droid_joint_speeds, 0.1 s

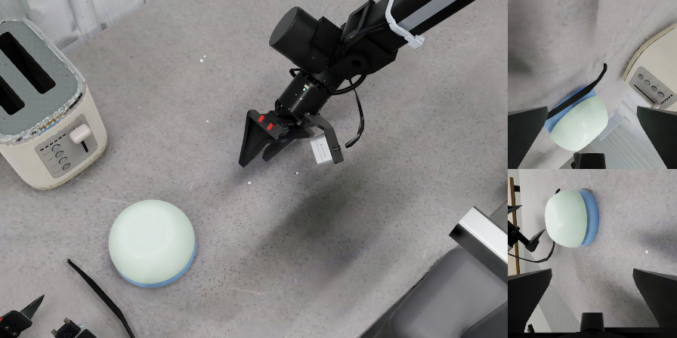R joints 25 119 60 2 -43 -146, 338 37 106, 4 80 -60, 8 -60 -79, 92. L joints 44 132 73 -38 61 150, 357 391 76, 53 -67 -52, 75 9 66, 91. Camera 41 347 943, 31 -31 -90, -71 -70 0

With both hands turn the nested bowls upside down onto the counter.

[0.00, 0.00, 0.00, 0.00, 0.00, 0.00, 0.00, 0.07, -0.06, -0.07, 0.02, 0.01, -0.01, 0.00]
